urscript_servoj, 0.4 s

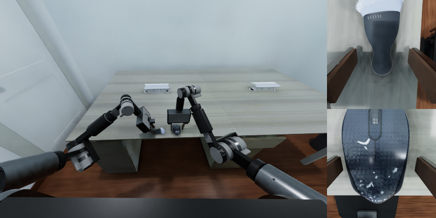R joints 155 -111 -100 -54 1 120 21, 602 -93 26, 0 0 -100, 4 -100 0, 74. L joints -131 -94 143 -95 -42 96 16, 585 72 32, 4 -42 -91, -99 -11 0, 51. Torso joints 495. Base. Head 0 42. Camera 131 -1 625, 75 0 -66, 1 -100 0
servoj([2.6979, -1.9388, -1.7518, -0.9373, 0.0126, 2.1005, 0.3742]) # right
rq_move(1) # right
servoj([-2.2830, -1.6427, 2.5036, -1.6524, -0.7388, 1.6684, 0.2759]) # left
rq_move(79) # left
set_torso([0.495])
set_base([0.000, 0.000, 0.0000])
set_head([-0.0003, 0.7309])

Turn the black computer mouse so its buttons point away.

servoj([2.7562, -1.9275, -1.7960, -1.0181, 0.0704, 2.1784, 0.4141]) # right
rq_move(0) # right
servoj([-2.3555, -1.6621, 2.4713, -1.6777, -0.7934, 1.7460, 0.2313]) # left
rq_move(76) # left
set_base([0.000, 0.000, 0.0001])
set_head([0.0000, 0.7290])
